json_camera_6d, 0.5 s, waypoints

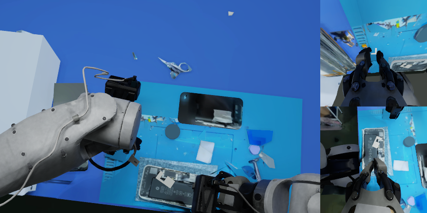R 79 177 836, -74 3 67, 18 -95 24, 0. L -85 83 878, 0 24 97, 97 21 -6, 13. Camera 885, 0 -25 -97
{"right": {"position": [0.079, 0.177, 0.836], "rotation": [-0.645, -0.301, -0.703, 0.180, -0.953, 0.243], "gripper": 0.000}, "left": {"position": [-0.085, 0.083, 0.878], "rotation": [0.222, -0.947, 0.233, 0.975, 0.215, -0.058], "gripper": 0.013}}

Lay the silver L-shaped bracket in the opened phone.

{"right": {"position": [0.079, 0.177, 0.836], "rotation": [-0.650, -0.303, -0.697, 0.182, -0.952, 0.245], "gripper": 0.000}, "left": {"position": [-0.079, 0.083, 0.845], "rotation": [0.291, -0.927, 0.236, 0.957, 0.281, -0.074], "gripper": 0.006}}
